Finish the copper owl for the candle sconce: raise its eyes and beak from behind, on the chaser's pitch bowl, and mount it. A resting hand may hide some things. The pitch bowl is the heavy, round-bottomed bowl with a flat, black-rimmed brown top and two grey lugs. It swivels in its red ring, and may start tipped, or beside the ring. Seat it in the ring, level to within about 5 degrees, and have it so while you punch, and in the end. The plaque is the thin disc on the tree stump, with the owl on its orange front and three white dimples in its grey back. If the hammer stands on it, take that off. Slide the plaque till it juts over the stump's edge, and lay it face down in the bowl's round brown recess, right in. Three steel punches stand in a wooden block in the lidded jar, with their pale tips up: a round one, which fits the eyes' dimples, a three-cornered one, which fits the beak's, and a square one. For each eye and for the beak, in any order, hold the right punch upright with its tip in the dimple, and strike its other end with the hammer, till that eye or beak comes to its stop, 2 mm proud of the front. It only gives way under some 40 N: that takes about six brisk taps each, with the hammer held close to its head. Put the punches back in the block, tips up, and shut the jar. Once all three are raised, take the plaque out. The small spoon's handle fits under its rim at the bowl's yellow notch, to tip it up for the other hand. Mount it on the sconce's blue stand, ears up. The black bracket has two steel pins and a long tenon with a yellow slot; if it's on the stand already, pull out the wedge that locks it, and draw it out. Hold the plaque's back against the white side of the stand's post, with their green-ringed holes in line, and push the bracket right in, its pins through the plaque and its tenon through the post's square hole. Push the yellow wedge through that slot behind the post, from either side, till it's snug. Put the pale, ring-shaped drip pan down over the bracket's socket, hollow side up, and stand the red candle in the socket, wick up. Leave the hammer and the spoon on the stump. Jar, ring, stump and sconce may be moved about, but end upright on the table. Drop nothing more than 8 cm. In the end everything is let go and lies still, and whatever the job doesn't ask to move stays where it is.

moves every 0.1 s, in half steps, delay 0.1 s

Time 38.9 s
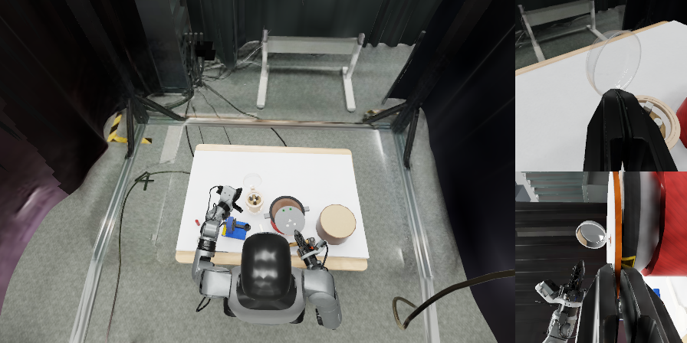C560 R536776343460496591496600503004e556749267 L481758379553529580583500445000e450749298

R498506500 L447498462496496502500
R496504498 L457498469496496500500
R496504498 L464500473
R496504498 L468500479496496500500
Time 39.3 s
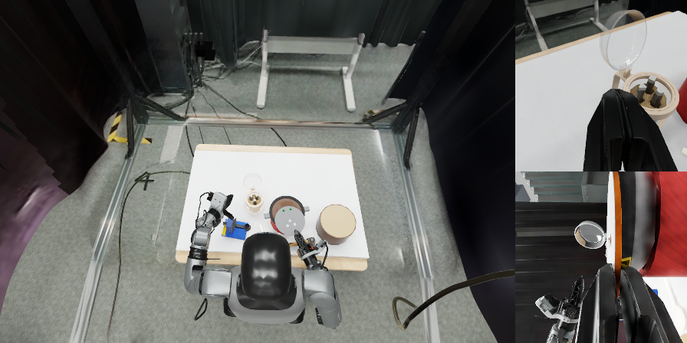C560 R536777343459496591496600503004e556749267 L474758373552531580584500446000e446748292

R498504498 L479500486
R498502498 L481502490
L481504488
L477506488
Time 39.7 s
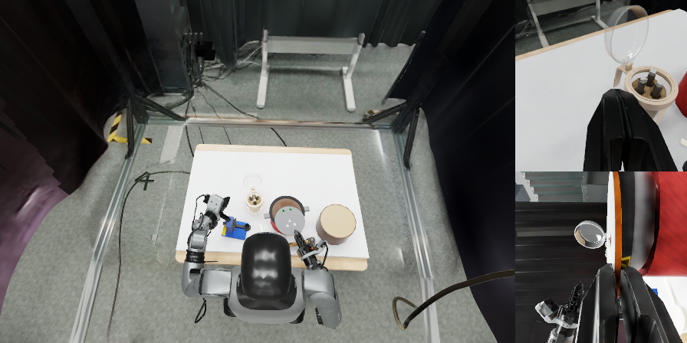C560 R536777343459496591496600503004e556749267 L471758371551532580585500447000e445748289

L479502488498498502500
L479502488
R496502500 L479504488
L483506489
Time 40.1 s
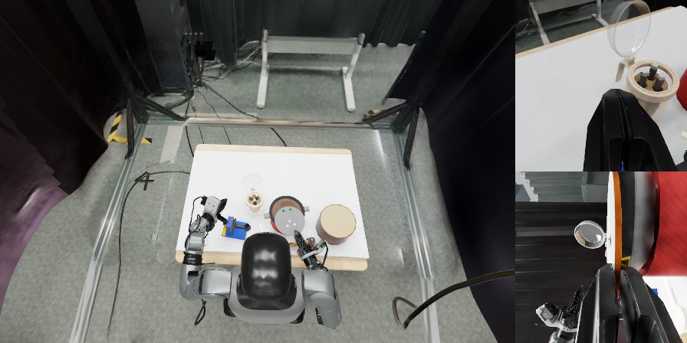C560 R536777343459496591496600502004e556749267 L469758369550533580585500447000e444747287

L488502495
L492502497
L492502497
L492502497
L492504497
L492504497
L492504497
L492504497
L492504497
L492504497
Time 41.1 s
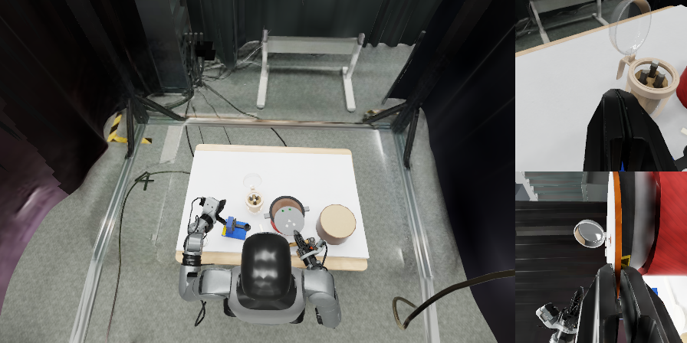C560 R535777343459496591496600503004e556749267 L468758368550533580585500447000e443747286

L494502498
hold
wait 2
R500500498500500502517
R502500498500500502517
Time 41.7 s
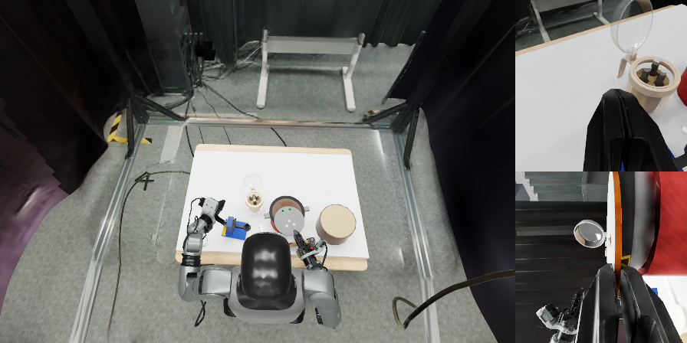C560 R535777343459496591496600503006e556749267 L467758368550533580585500447000e443747286

R502502498500500500513
hold
hold
hold
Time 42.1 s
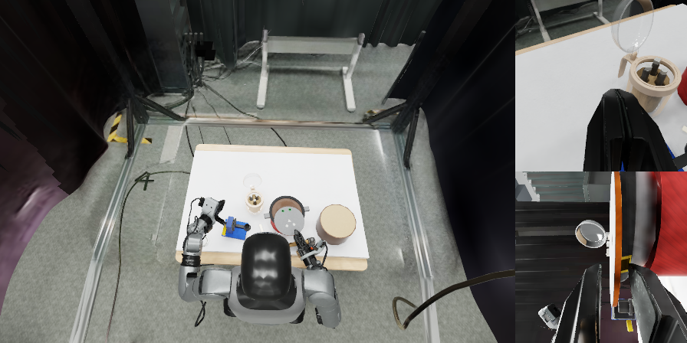C560 R536777343459495591496600503020e556749267 L467758368550533580585500447000e443747286

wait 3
R510502477
R518504456
R518500456505500482496
R511494469511500465500
R505490488519498442491
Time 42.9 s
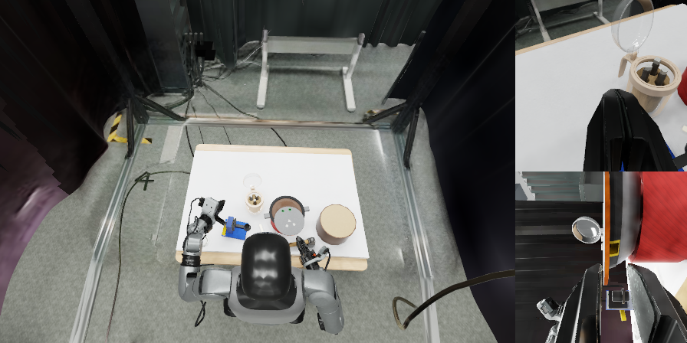C560 R538778337459498591501600503018e557747263 L467758368550533580585500447000e443747286

R502492496522498430493
R498494498522498424493
R496494498522498422500
R496494500524498422493
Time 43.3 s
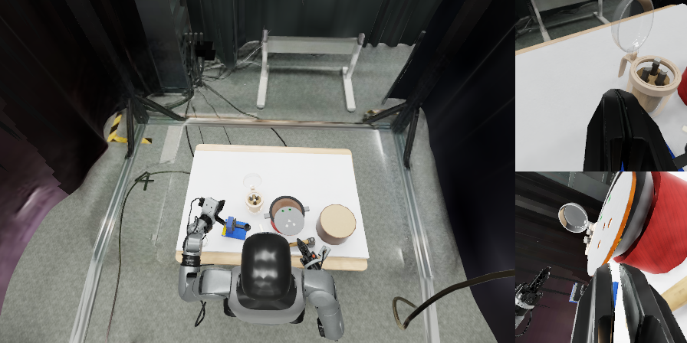C560 R538778335458504591539591514006e555745258 L467758368550533580585500447000e443747286

R496494500524498422500
R494494498524498422500
R494492497522498422500
R494492497522496422500
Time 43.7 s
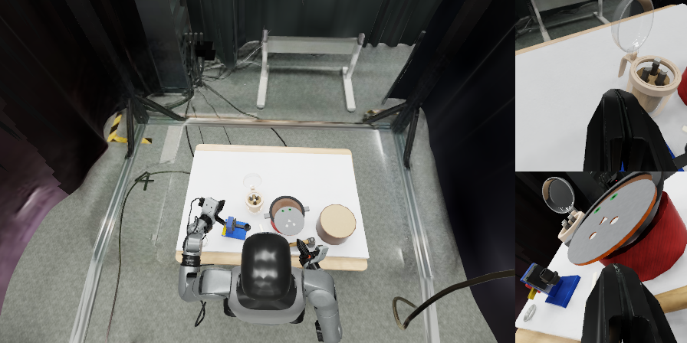C560 R538778335461512591575561524000e553745256 L467758368550533580585500447000e443747286

R494490498522494422500
R494492498520490424500
R492492497516486426500
R492492495510478427500
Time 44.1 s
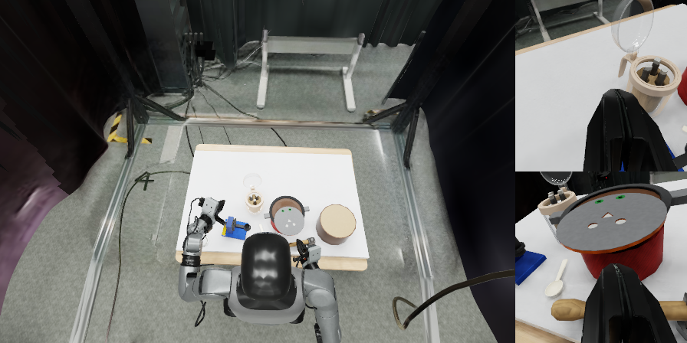C560 R538778334465520592594513533000e553743254 L467758368550533580585500447000e443747286

R492494495506474427500
R492498495500470430500
R492498495496468432500
R494498495494466430500
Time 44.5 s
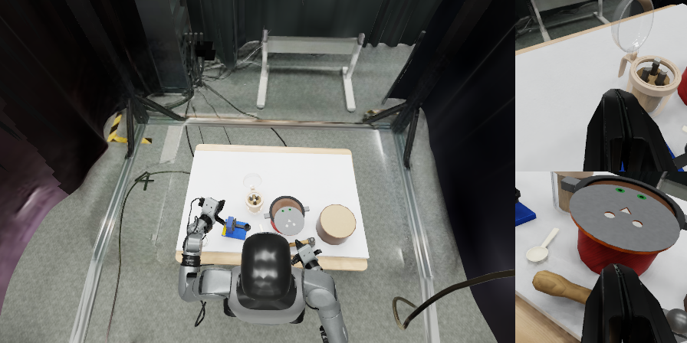C560 R536777333460535585583474550000e558741253 L467758368550533580585500447000e443747286

R496498494492466430500
R496498496492466430500
R498498496492466430500
R500498496492466430500
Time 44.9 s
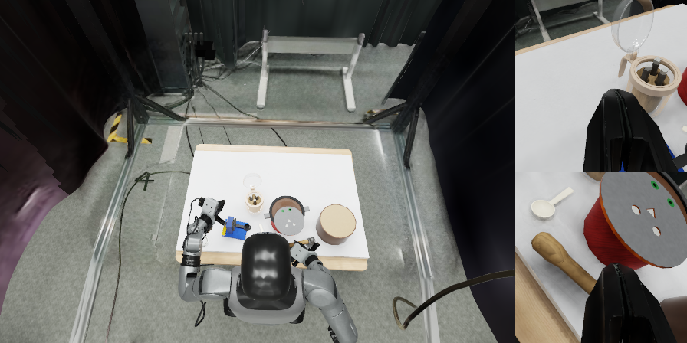C560 R535777333461553575557450565000e563739255 L467758368550533580585500447000e443747286

R502498494492466428500
R502496494492468430500
R503496494492470432500
R503496494495476444500
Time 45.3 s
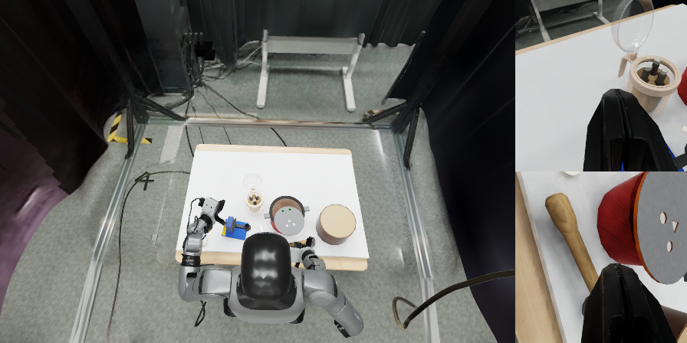C560 R535778331474574562512438578000e568740263 L467758368550533580585500447000e443747286

R504496496496480456500
R502498500497486468500
R500500506498488474500e491512517
R499506512499494484500
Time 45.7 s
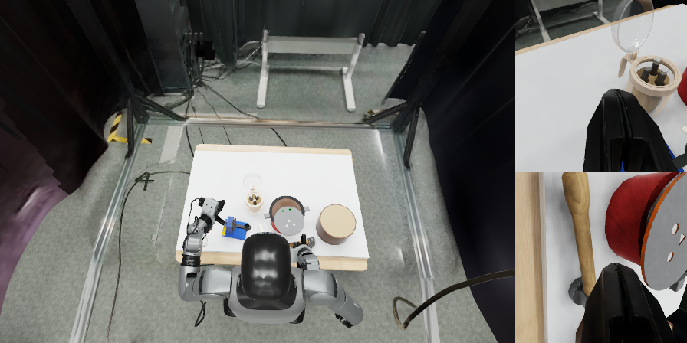C560 R535778331484580558490440580000e569742269 L467758368550533580585500447000e443747286

R498510520501496492500
R501506516
R503504508
R502498504
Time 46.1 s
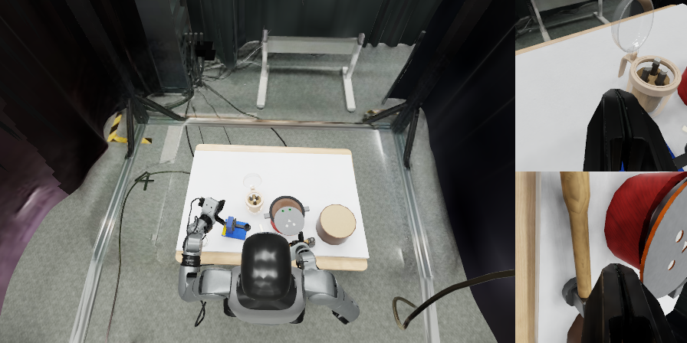C560 R535779333486581557486441580000e567744271 L467758368550533580585500447000e443747286

R500498504
R502496504
R500496502
R500496502
R500496504
R500496504
R500496504
R500496504
R500496504
R500496504
R500496502
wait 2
R500494506
R499492512
R497492514
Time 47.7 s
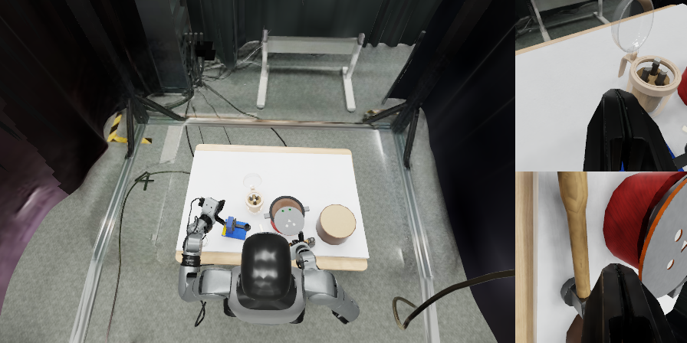C560 R535779334486580558486440579000e567744272 L467758368550533580585500447000e443747286

R497494512
R499496512
R501498512
R501500512
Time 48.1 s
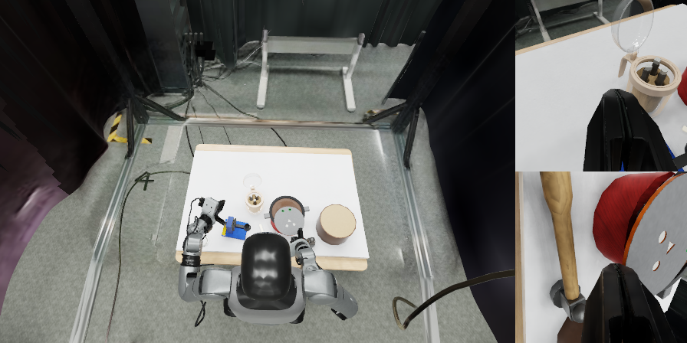C560 R534777337486580559486440579000e567745274 L467758368550533580585500447000e443747286

R499504512
R499504512
R499504514
R499504514
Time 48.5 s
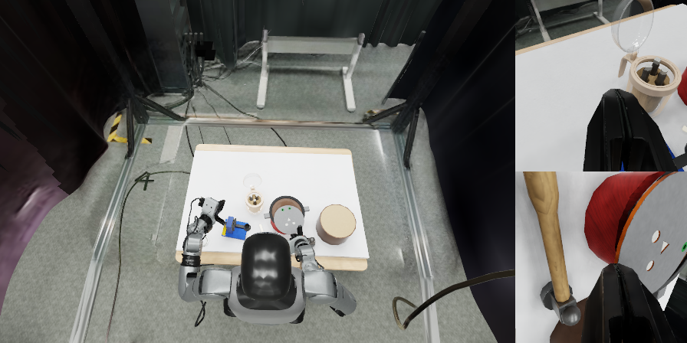C560 R534777339486579559486439578000e566746276 L467758368550533580585500447000e443747286

R499504512
R499504512
R500500500500500500500
R500500500
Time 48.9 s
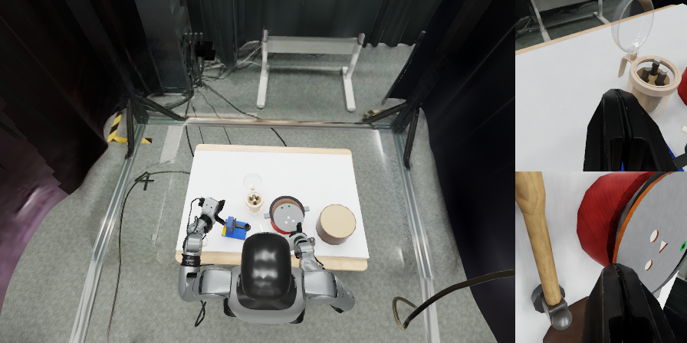C560 R534777342487579559486439578000e566746279 L467758368550533580585500447000e443747286

hold
R498498502
hold
hold
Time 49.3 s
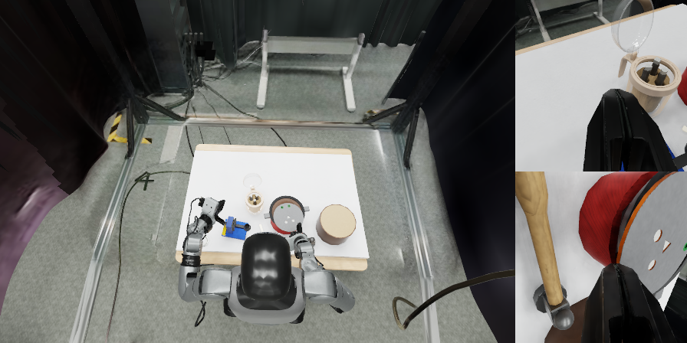C560 R534777341487580559486440578000e566746279 L467758368550533580585500447000e443747286

R497502506498500500500
R495504510496500502500
R497506510
R499508510
R499508512
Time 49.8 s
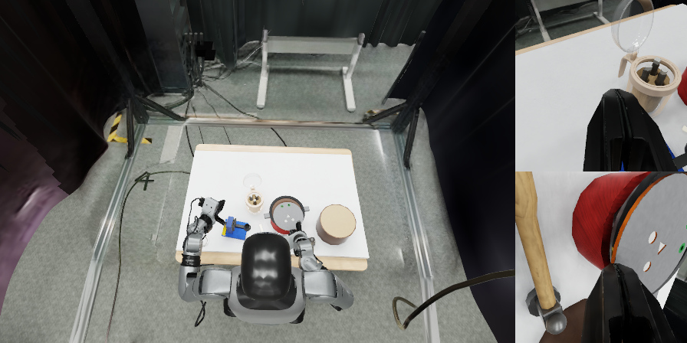C560 R533777344486579559486439578000e565747281 L467758368550533580585500447000e443747286

R499508512
R500500500500500500500
R500500500
hold
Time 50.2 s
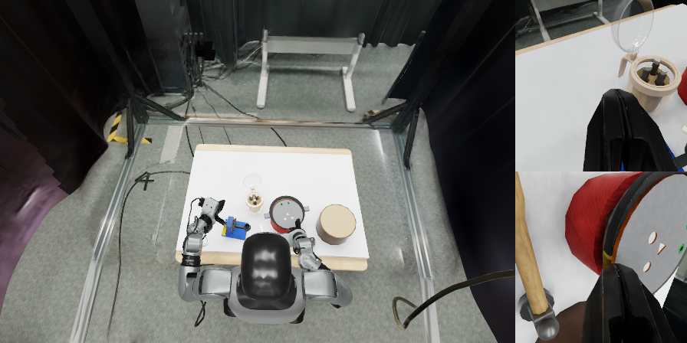C560 R533777345486579559486439578000e565747282 L467758368550533580585500447000e443747286

hold
hold
hold
R500504504498500500500
R500506506496502498500
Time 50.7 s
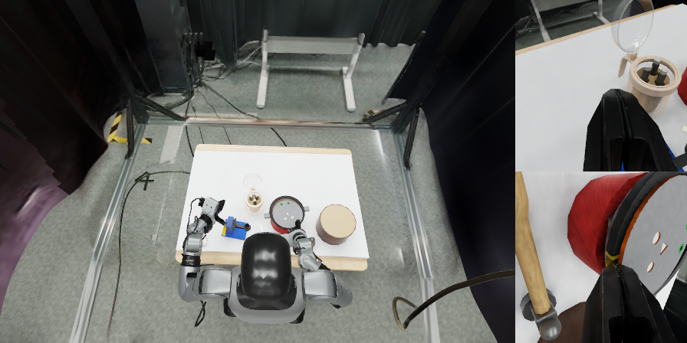C560 R532777345485579559486439578000e565747282 L467758368550533580585500447000e443747286

R503506508
R502504506
R503504508
R500500500500500500500
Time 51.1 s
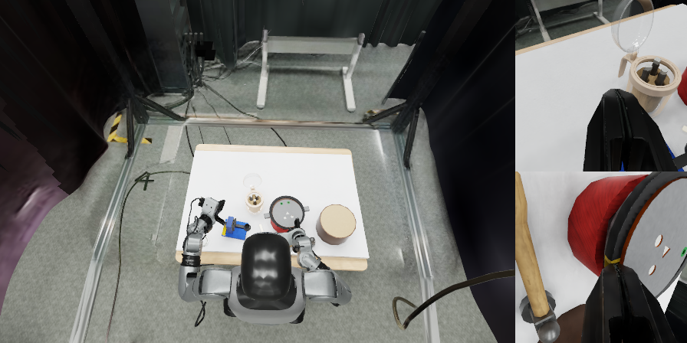C560 R532777346485581557486441579000e564747283 L467758368550533580585500447000e443747286

R500500500
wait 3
R502500502
R504500504
R504500506
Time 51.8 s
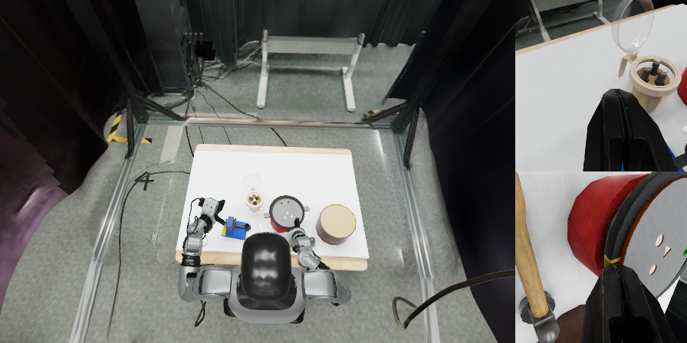C560 R532777346485581557486441579000e564747284 L467758368550533580585500447000e443747286

R505500508
R503500510
R500500500500500500500
R500500500
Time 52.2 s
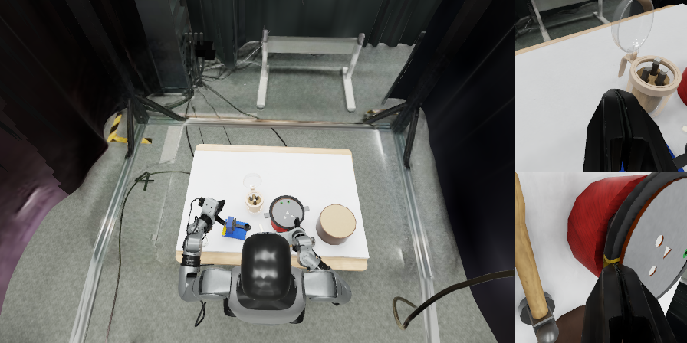C560 R532778346485581557486441580000e564747284 L467758368550533580585500447000e443747286

hold
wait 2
R502498502
R502496504
R502496506
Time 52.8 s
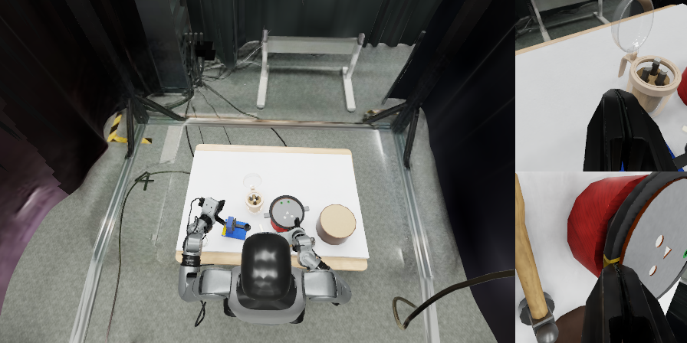C560 R532777346485581557486441580000e564747284 L467758368550533580585500447000e443747286

R500496506
R501496508
R501498508
R500500506
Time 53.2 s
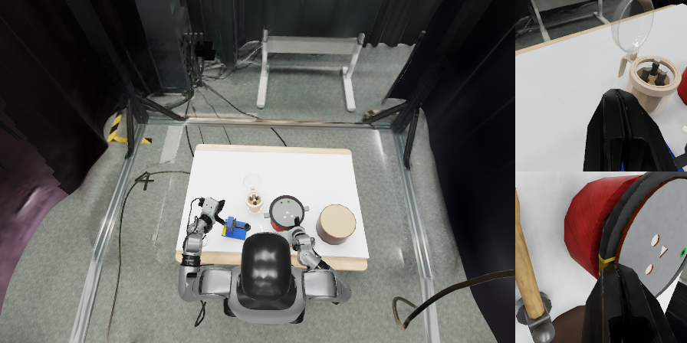C560 R532777347484581557486441580000e564747285 L467758368550533580585500447000e443747286

R500500506
R502500504
hold
hold
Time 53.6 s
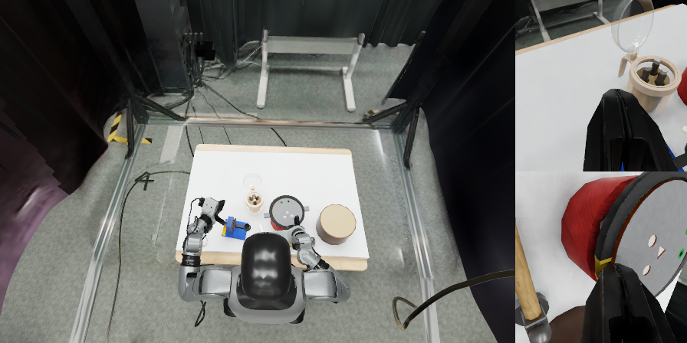C560 R531777348484581557486441580000e564747286 L467758368550533580585500447000e443747286

hold
R500500504
R500500506
R498500506
R498502506
R498502504
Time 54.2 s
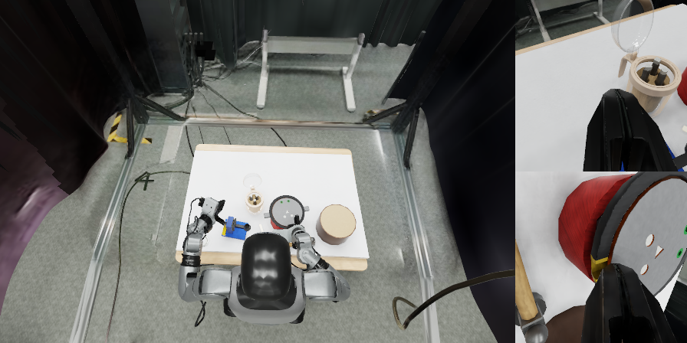C560 R531776349485581557486441580000e564747286 L467758368550533580585500447000e443747286

hold
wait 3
R498498502
R498498504
R498500504
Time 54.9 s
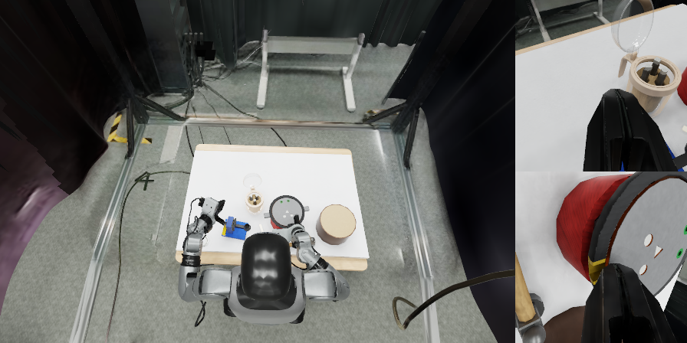C560 R531776349485581557486441579000e564747287 L467758368550533580585500447000e443747286

R498500502
hold
hold
hold
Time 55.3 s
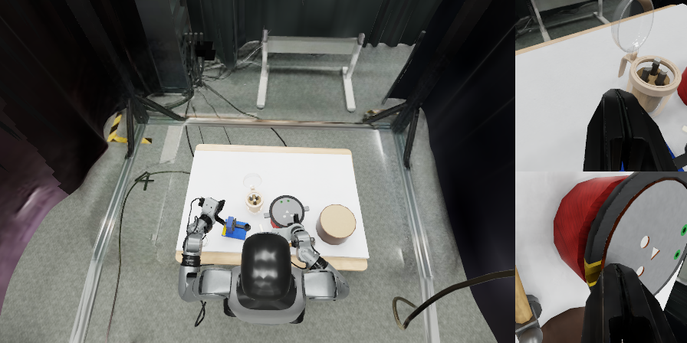C560 R531776350485581557486441580000e563747287 L467758368550533580585500447000e443747286

hold
R502502494
R503500490
R505500486
R505498486
R505498486
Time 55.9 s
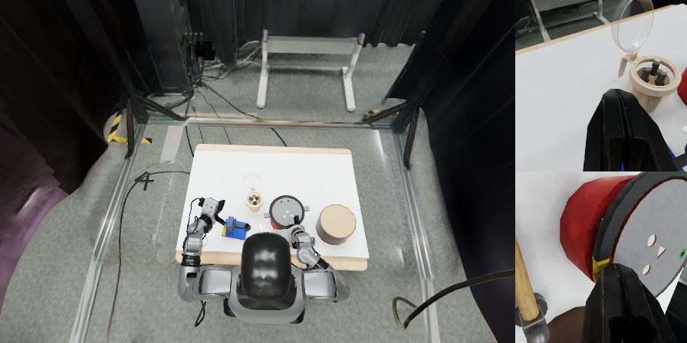C560 R531777348485581556486442580000e564747286 L467758368550533580585500447000e443747286

R503500492
R504502496
hold
hold
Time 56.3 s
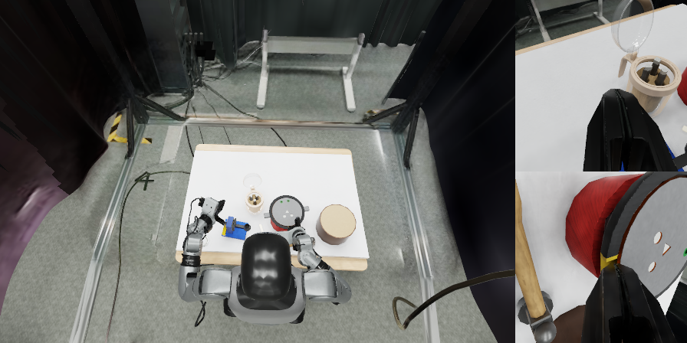C560 R532777347484581557486441580000e564747284 L467758368550533580585500447000e443747286

R500502500
R500500502
R500500502
R498500504
R498500504
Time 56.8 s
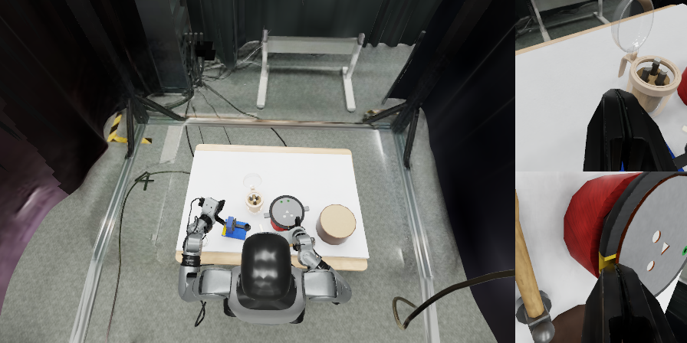C560 R532777347485581557486441580000e564747285 L467758368550533580585500447000e443747286

R498500504
R498500504
R498500504
hold
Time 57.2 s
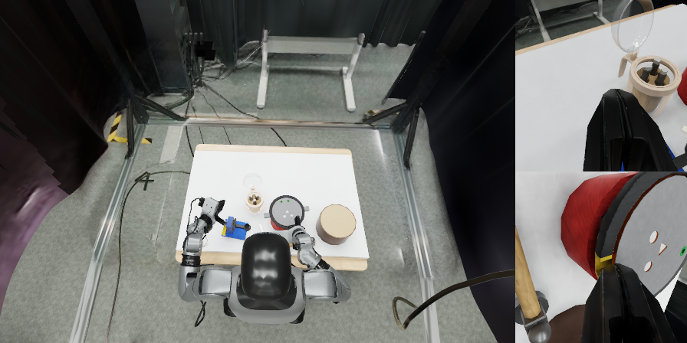C560 R532777348485581557486441579000e564747285 L467758368550533580585500447000e443747286

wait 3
R500502502
R500504502
R498504504
R498502504
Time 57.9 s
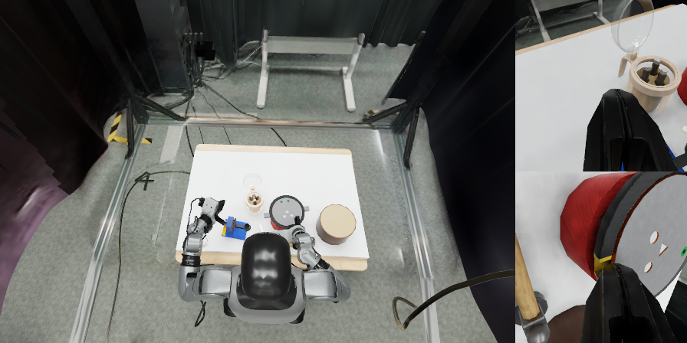C560 R532777348485581557486441580000e564747286 L467758368550533580585500447000e443747286

R498500504
R498500504
hold
hold
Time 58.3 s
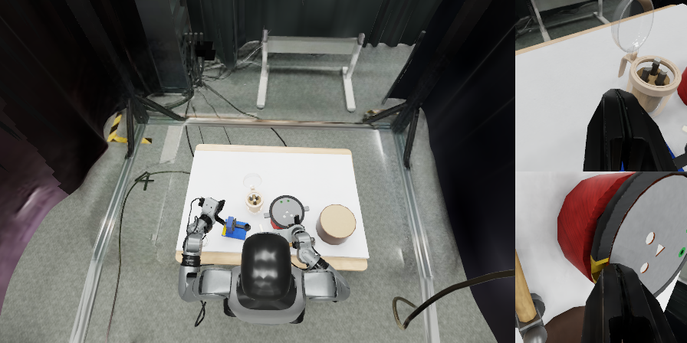C560 R532777349485581557486441580000e564747286 L467758368550533580585500447000e443747286

hold
hold
R502478496 L555512510489512511500
R503458492 L608522517480524520500
R515466465501514516514 L636532519472530526500
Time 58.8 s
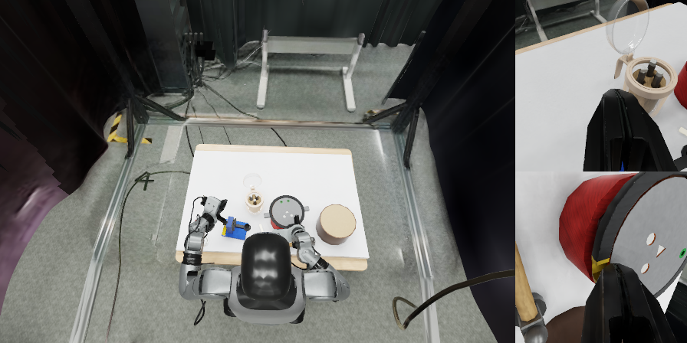C560 R531775348484582556485442580000e564747283 L475758370554538575581501441000e445747292

R531488441502530530514 L629544509468530527500
R541514416502544544530 L625546510468530529500
R543520410504550552522 L625546512468530531500
R545524418505552556531 L623548510468530531500
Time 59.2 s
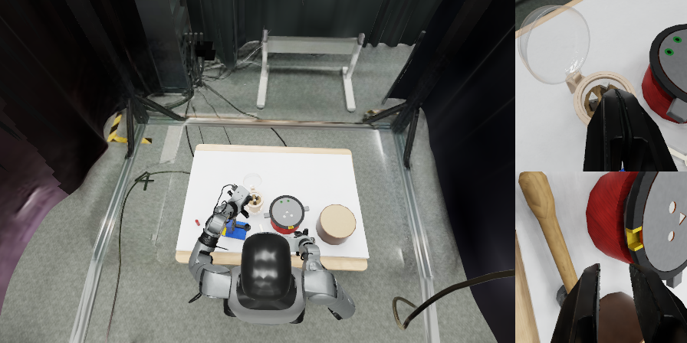C560 R539778333481579558518445581032e565744268 L499762374560556557568502426000e453743310

R542524428505550560521 L615546509470528529500
R543524460503550562514 L583546505476520524500
R546530478499550562505 L560542503482514520500
R550532504497548562500 L532540503491508513500
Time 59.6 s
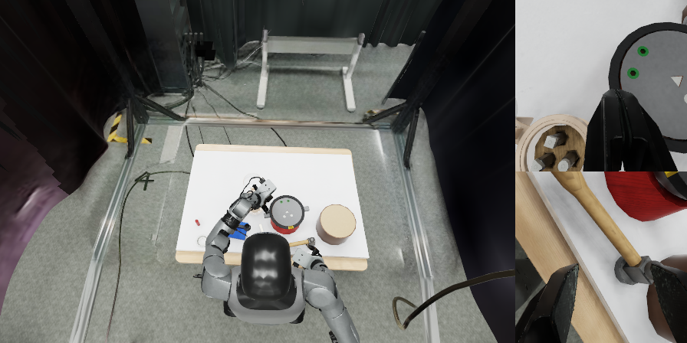C560 R546783325473570566559458569055e562737252 L516769375558572539557499418000e465737322

R555538512493546565500 L518538505497506506500
R554536518491542559500 L506524503
R549534512490538553500 L506506503
R537530509491530541500 L506496502
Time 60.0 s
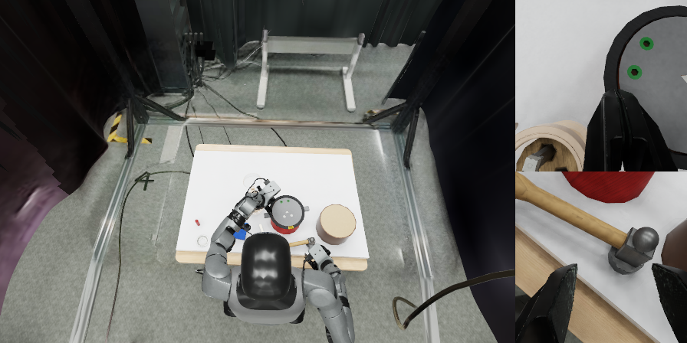C560 R554789329467562571584485552055e561741255 L518774376557574536556498417000e469736323

R529528508493524533500 L506496502
R513528511494514519500 L508494501
R501530514495508510500 L506494502
R496524504496504504500 L506494502
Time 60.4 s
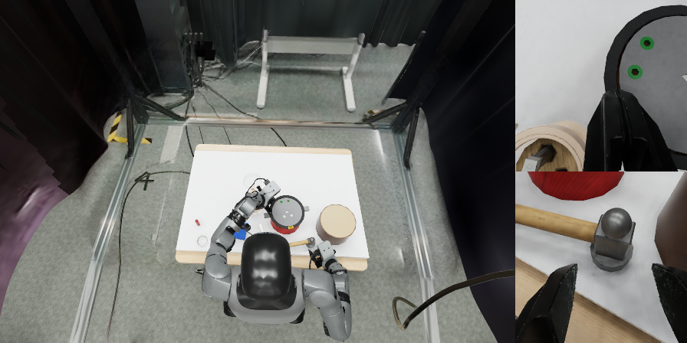C560 R557793332466559573590498543055e560743258 L518774376557574536556498417000e469736323

R496516494 L506494502
R499508490 L506494502
R499506492 L506494502
R499506492 L506494502
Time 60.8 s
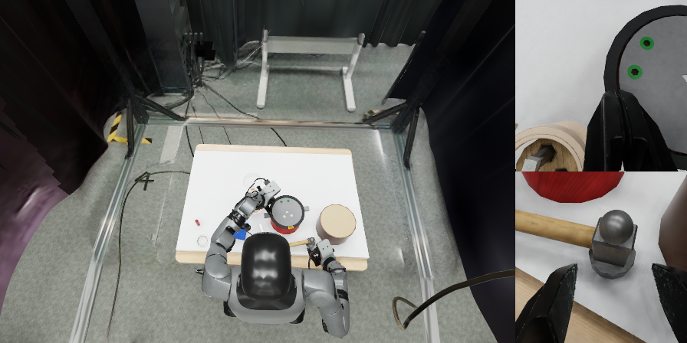C560 R557794333465558574590500543055e560745261 L518774376557574536555498417000e469736323

R499504492 L506494502
R499504490 L506496502
R499504492 L502496502
R499504492
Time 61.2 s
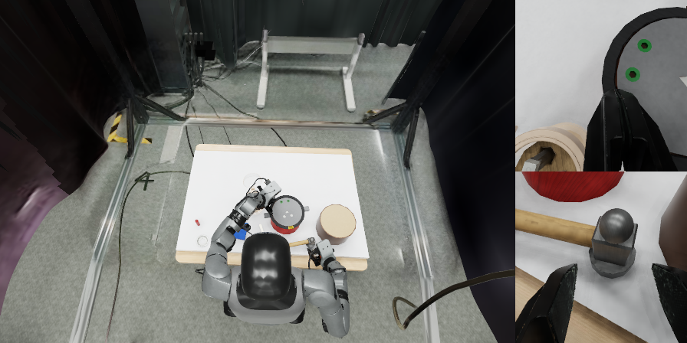C560 R557794333465558573590500543055e560745260 L518774376557574536555499416000e469736323

R499504492
R499504492
R499504492
R499504492
R500502494
R500502496
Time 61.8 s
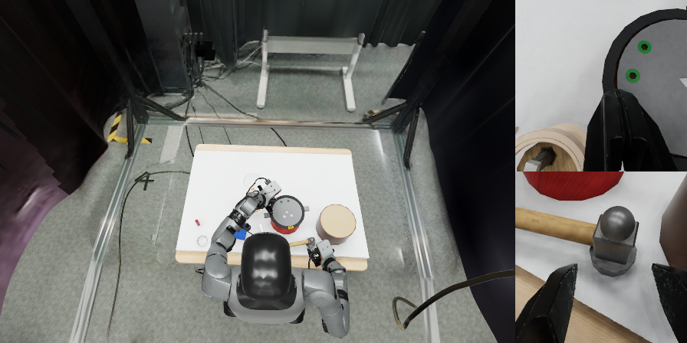C560 R557795333465559573590500543055e560745260 L518773376557574536555499416000e469735323

R500502496
R500502496
R500502494
R500502494
R500502496
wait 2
R495512510 L500508500
R492520519 L498516498
R492524521 L498518498
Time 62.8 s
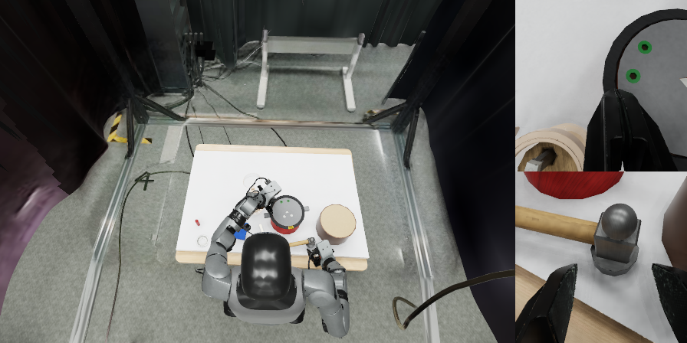C560 R556795333465559573590500543055e559745261 L518774376557574537555500416000e469736323

R493524513 L498518496
R493520511 L500518496
R495518510 L500518496
R497512506 L500514496
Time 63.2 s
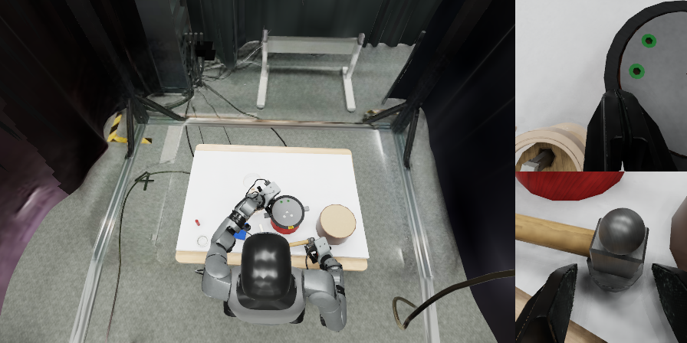C560 R555799337465559573591501542055e559747265 L518776376557574537555500416000e469736322

R498508500 L500514496
L500518494
R498500498498500500460 L499522492
R498500498498500500460 L495528490
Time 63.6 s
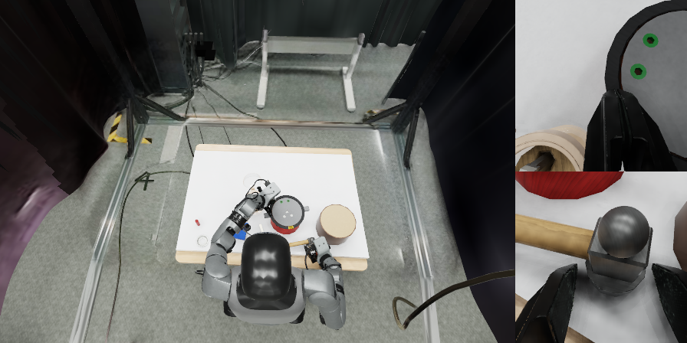C560 R555800337465559573591501542049e559748266 L518776376558572537554500416000e469737322

R498500498498500500460 L493528491
R498500500500498500460 L493526489494496504500
R498500500500498500460 L491526487494496504500
R498500500500498500460 L489526489494496504500
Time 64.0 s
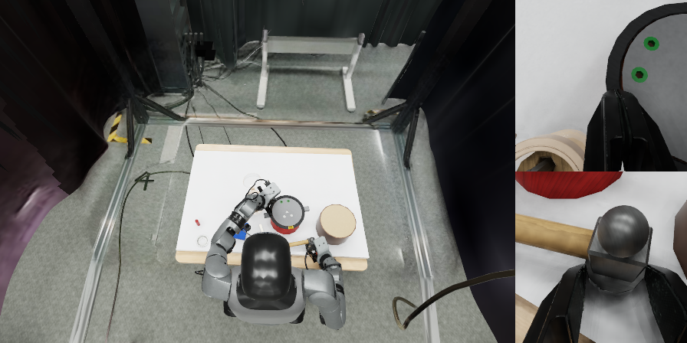C560 R555800337466560573591501542041e559748266 L519776377559571539554501416000e469737322

R500500500 L491524487492498505500
L493526487490498505500
L493526487490498505500
L491524489492496505500
